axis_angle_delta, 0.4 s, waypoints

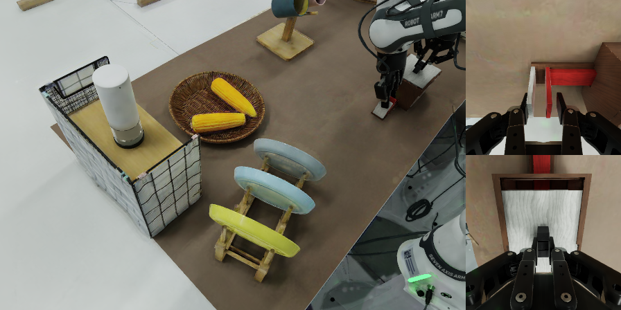R 344 -67 109, 1 -4 -100, 100 -3 2, 16. L 346 101 60, -41 0 -91, -1 -100 1, 39. Camera 246 960 732, 35 -45 -82, -72 -69 7

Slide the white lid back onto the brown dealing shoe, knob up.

right position: -0.1 1.9 0.1; rotation: 0.69 0.67 0.28 1.6; gripper: 0.0
left position: 0.0 0.0 0.0; gripper: 3.9
